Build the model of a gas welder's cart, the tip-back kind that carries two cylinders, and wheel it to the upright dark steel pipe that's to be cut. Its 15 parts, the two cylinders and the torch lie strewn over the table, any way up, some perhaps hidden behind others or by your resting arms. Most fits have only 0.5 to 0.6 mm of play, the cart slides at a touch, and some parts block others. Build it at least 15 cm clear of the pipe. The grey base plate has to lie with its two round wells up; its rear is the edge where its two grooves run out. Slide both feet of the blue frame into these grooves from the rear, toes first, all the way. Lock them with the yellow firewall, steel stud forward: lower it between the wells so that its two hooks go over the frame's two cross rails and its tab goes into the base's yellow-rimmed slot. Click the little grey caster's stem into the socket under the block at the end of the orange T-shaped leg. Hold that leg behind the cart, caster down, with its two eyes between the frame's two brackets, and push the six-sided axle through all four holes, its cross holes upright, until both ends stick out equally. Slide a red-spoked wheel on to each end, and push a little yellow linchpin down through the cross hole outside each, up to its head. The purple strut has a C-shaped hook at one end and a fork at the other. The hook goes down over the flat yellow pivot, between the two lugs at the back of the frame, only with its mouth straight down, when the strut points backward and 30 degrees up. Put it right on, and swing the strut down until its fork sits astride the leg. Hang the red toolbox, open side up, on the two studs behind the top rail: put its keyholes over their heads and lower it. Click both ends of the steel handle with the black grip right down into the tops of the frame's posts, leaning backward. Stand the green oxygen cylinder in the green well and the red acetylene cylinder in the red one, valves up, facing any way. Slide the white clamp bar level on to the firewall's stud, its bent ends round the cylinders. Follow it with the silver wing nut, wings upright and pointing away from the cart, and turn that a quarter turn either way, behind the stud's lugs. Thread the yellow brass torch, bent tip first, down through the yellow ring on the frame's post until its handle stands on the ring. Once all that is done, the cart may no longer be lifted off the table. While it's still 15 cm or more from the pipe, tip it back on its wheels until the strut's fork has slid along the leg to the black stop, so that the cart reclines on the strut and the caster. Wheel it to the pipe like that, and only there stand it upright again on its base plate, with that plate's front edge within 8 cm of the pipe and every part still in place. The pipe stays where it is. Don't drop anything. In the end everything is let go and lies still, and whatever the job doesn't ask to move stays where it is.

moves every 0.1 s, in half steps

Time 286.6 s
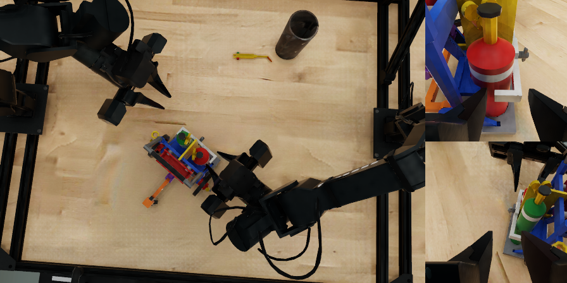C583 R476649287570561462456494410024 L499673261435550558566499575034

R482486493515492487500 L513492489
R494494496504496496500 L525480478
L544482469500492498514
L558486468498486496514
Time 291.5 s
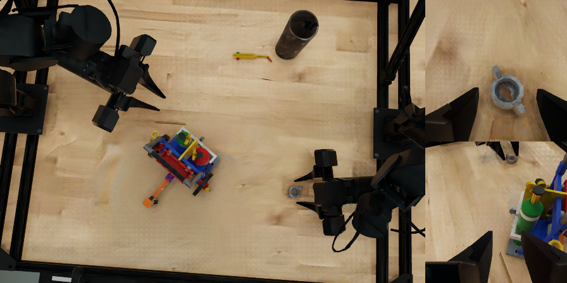C583 R474648286573559467459500409024 L549687242429571496493498600048

L494508500
L492506501
L494506498500498500500
L496504498500498500460
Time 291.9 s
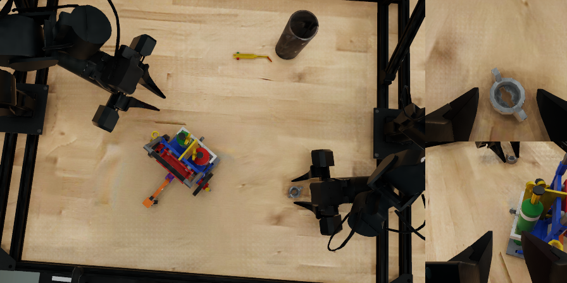C583 R474648286573559467459500409024 L548689242429570495492499600042

L500502500500498500460
L500502502500500500465
L500500500500500500474
L502500500500500500474
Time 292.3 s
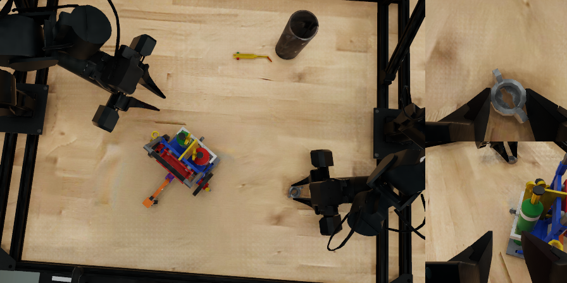C583 R474648286573559467459500409024 L548689242429570495491499600028

L500500500500500500474
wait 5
R490514505495500486500 L496482502498502498490
R481530509488500473500 L494464506498504496490
R475538510486502467500 L481466515493512484490
R477530510486502467500 L470480526490520475490
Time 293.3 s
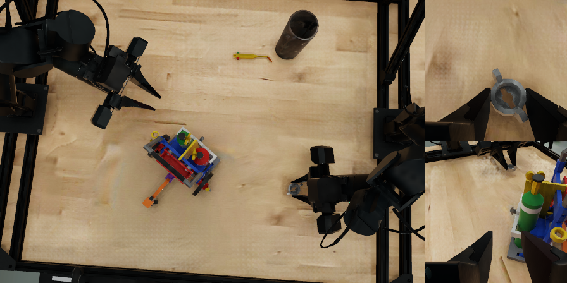C583 R470653288583542463459500409024 L546684244435576497497501600028

R486516505491502481500 L466490532488524471490
R494506502498500494500 L468492530486524473490
L470492530484524475490
L470492530484524475490
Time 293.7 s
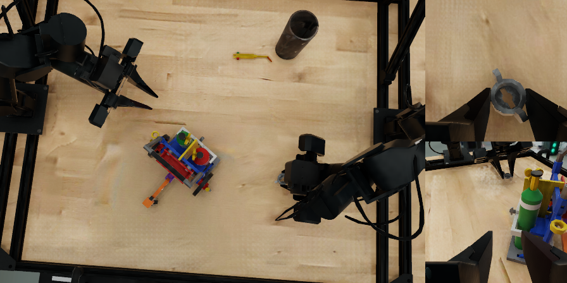C583 R469655289585537462459500409024 L540683250448585499513509599028

L472492530482522473490
L472490528480522475490
L472492526478522475490
L474492524478522477490
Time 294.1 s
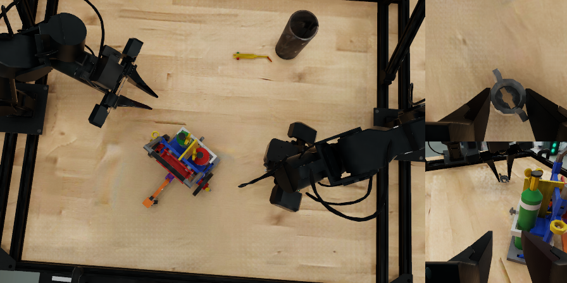C583 R469655289585537462459500409024 L534681256466594494534518592028

L472490524476522478490
L471490522476522478490
L469488522475522480490
L469490522473522480490
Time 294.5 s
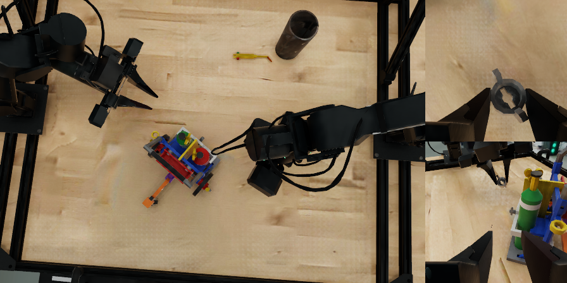C583 R469655289585537462459500409024 L529679261478596482551527582028

L467490522473522482490
L465488522473522482490
L465490522473522482490
L465490522471522484490
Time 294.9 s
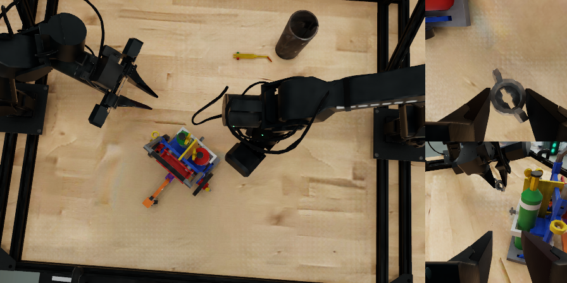C583 R469655289585537462459500409024 L523678265486594469565532568028

L463490523471520486490
L461490523469520486490
L475494514474554472490
L492498505481586455490
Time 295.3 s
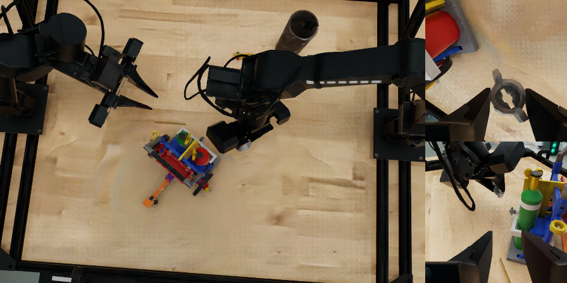C583 R469655289585537462459500409024 L516676269489588453582535546028

L500500498484600445490
L500500500484600447490
L498500500484600447490
L498500500482600447490
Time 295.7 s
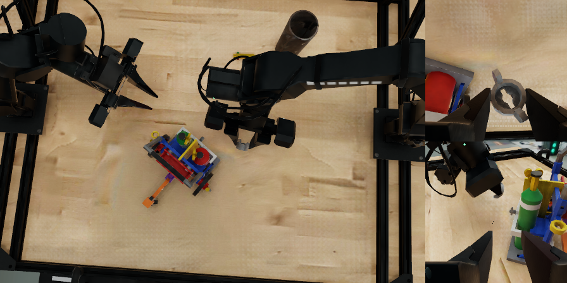C583 R469655289585537462459500409024 L517676269489588453597499476028

L483496509477568461490
L469494520472536478490
L458490527469520490490
L458492527467520490490
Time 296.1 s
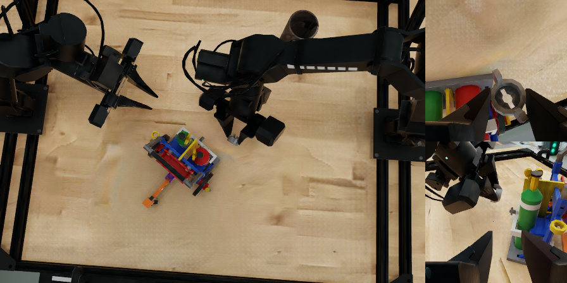C583 R469655289585537462459500409024 L511675272489579440579471446028

L460494527467520488490
L460494527467520490490
L475496516480512493490
L477496512484510495490
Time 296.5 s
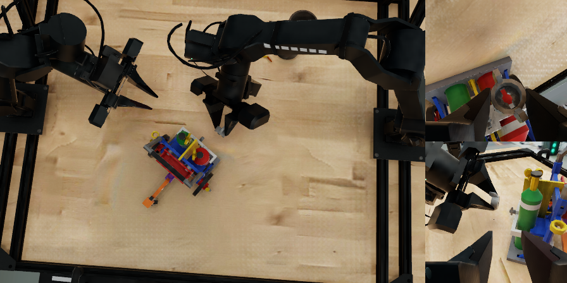C583 R469655289585537462459500409024 L504675276485568428571457444028

L475496510482510495490
L473496514482510495490
L481498509486508497490
L486498499494504500490
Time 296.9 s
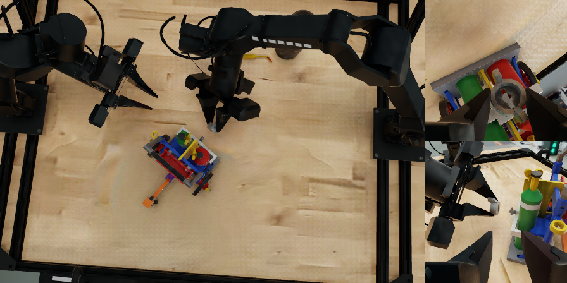C583 R469655289585537462459500409024 L500674278482561422566449445028

L489498493
L489498493
L491500493
L491500493
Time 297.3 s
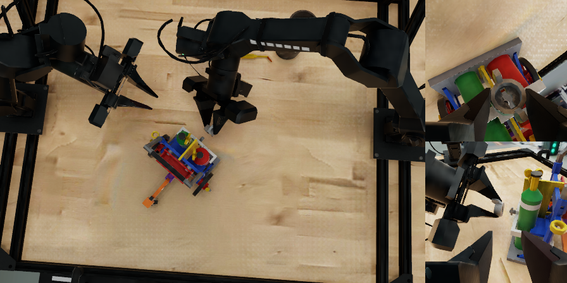C583 R469655289585537462459500409024 L498674277482560422566449445028

L492500495
L491498493
L496500496
hold
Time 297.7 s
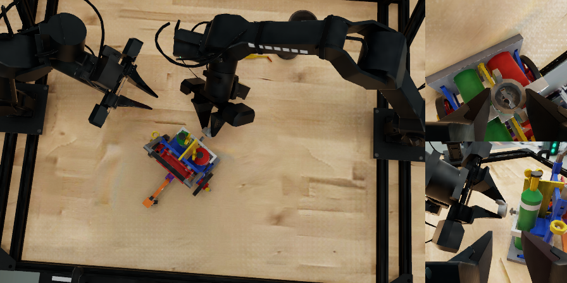C583 R469655289585537462459500409024 L497674275482561422566449445028

hold
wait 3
L496498496
L494498496
L494496494
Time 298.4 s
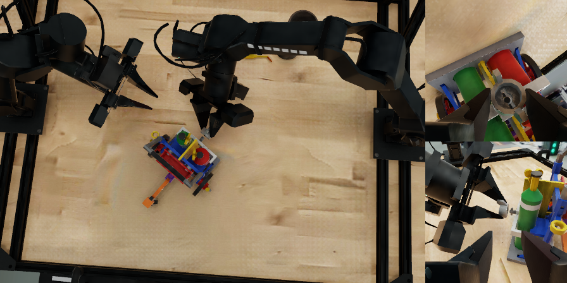C583 R469655289585537462459500409024 L496674275482561422566449445028

L494500494
L493500492
L493500492
L493500492
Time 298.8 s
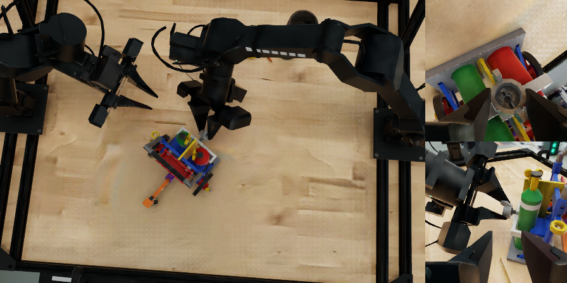C583 R469655289585537462459500409024 L495674274482561422566449445028

L493498492
L493500492
L493500492
L494498494
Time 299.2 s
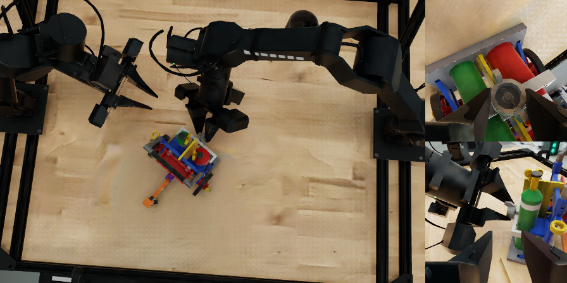C583 R469655289585537462459500409024 L494674272482561422566449445028

L496498496
hold
hold
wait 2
L500502500511500513490
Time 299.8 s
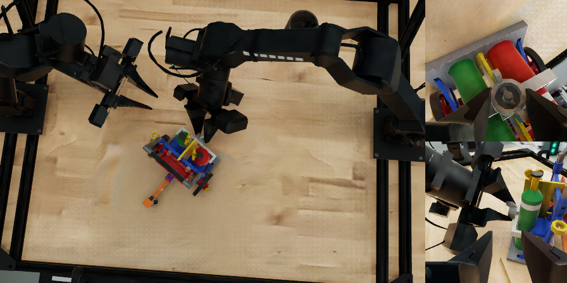C583 R469655289585537462459500409024 L494674272481561423566450444028

L500502500522498525490
L498500502526500530490
L498500502526500528490
L498500500524500530490
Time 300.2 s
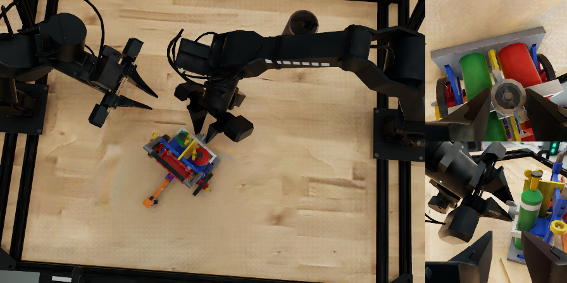C583 R469655289585537462459500409024 L493674272469568434574474438028

L500502500524500530490
L500500500526502530490
L500500500526502530490
L498500502526500528490
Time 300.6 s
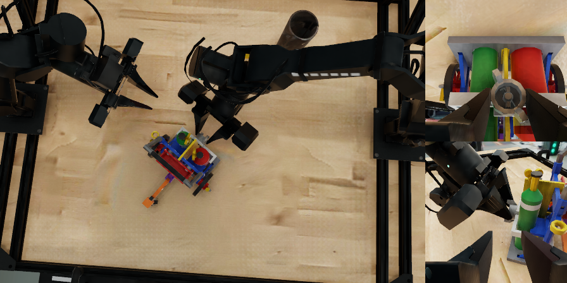C583 R469655289585537462459500409024 L493674272456571445577498436028

L500500502526500528490
L500500500526500530490
L500500500524502530490
L500500500524500530490
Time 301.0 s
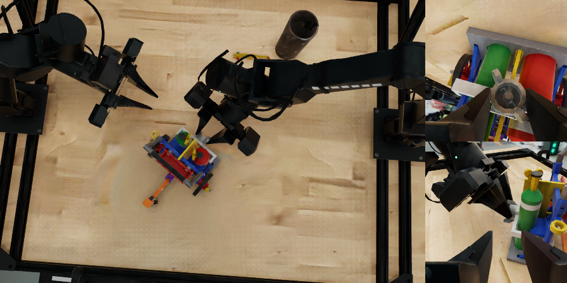C583 R469655289585537462459500409024 L493674272439568459573528438028

L498500500526500530490
L500500500526502530490
L500500500526502528490
L500500500526500528490
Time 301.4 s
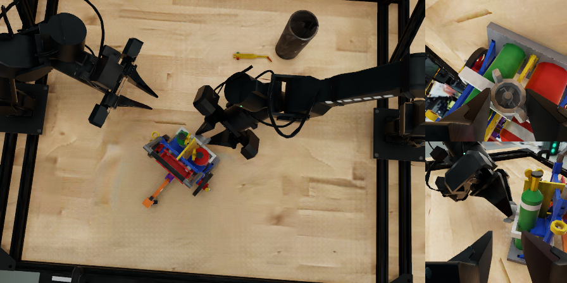C583 R469655289585537462459500409024 L493674273427561469566550444028

L500500500526500530490
L502500500524500530490
L502500500524502530490
L502500500526500530490
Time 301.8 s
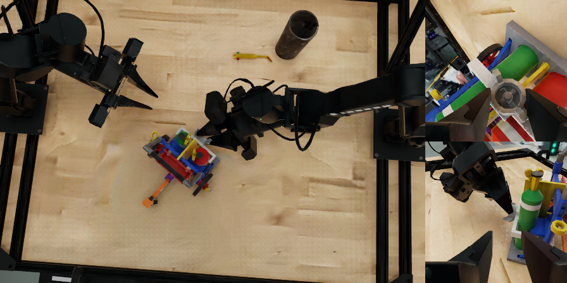C583 R469655289585537462459500409024 L492674273414547480551574457028

L502500500526500528490
L500498500515500517490
L500502500504502506490
hold
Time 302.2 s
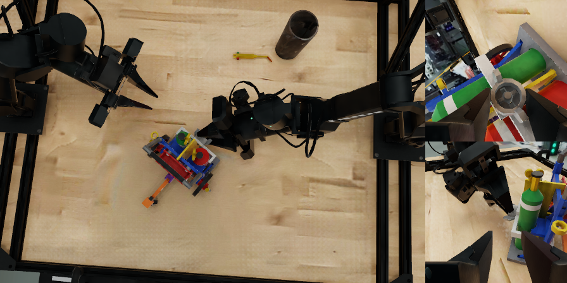C583 R469655289585537462459500409024 L492674273410540484543583464028

hold
hold
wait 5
R515506511500498506508 L500500502500500500521
R530514526503494512508 L500500500500500500521
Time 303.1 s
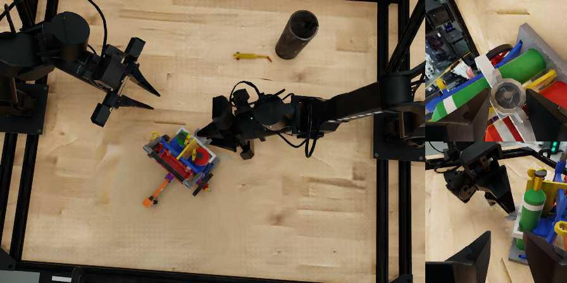C583 R470655289584538462459499409027 L492674273410540484543583464029

R545520539505490518505 L500500500500500500518
R551524545505486520500
R545520539503488518500
R543520539503488518500
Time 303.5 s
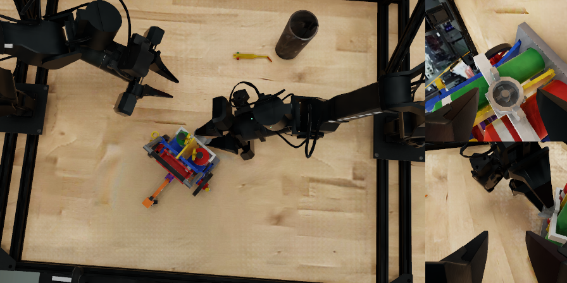C583 R480660298581550471467497405031 L492675273410540484543583464047

R549522543505488520500
R551524547505488520500
R549524545505488520500 L512494499
R551524545503486520500 L524488498
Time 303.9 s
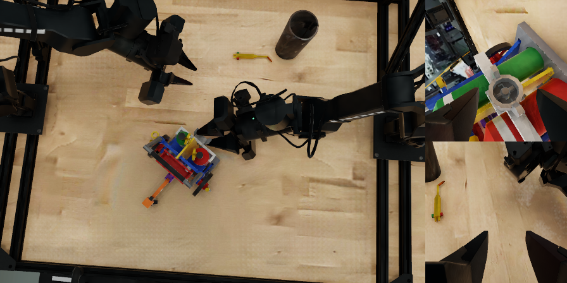C583 R490664307575562479476497403031 L494674273410540484543583464047

R551524545503488520500 L530486498
R551524547505488522500 L532474500
R551524547505488522500 L534462504
R549524545505486520500 L534458504
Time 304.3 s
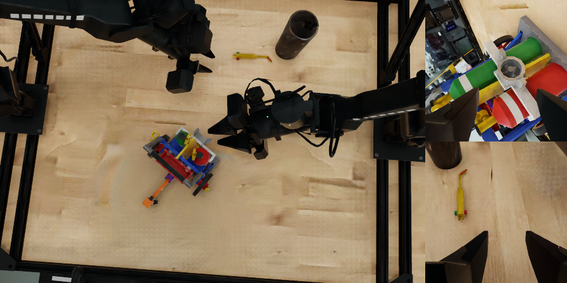C583 R501670316567573488484498401031 L500668273410540484543583464047

R549524547505486522500 L524456504
R549520545503488520500 L514452505
R545518541503488518500 L510456505
R526514524503492512500 L506472504
